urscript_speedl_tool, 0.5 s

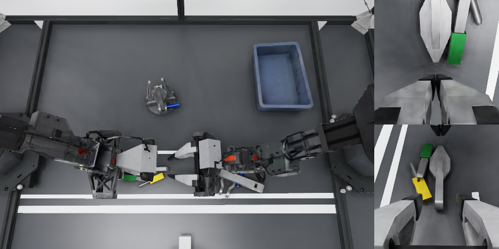R -44 661 89, -91 40 -2, -2 0 100, 34. L -184 675 87, 0 100 -1, 1 -1 -100, 0. Camera 704, -1 96 29, 100 1 0

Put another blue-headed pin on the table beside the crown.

speedl(in_tool([0.000, 0.000, 0.000, 0.00, 0.00, 0.00]), a=5) # right
rq_move(104) # right
speedl(in_tool([0.000, 0.000, 0.023, 0.00, 0.00, 0.00]), a=5) # left
rq_move(255) # left
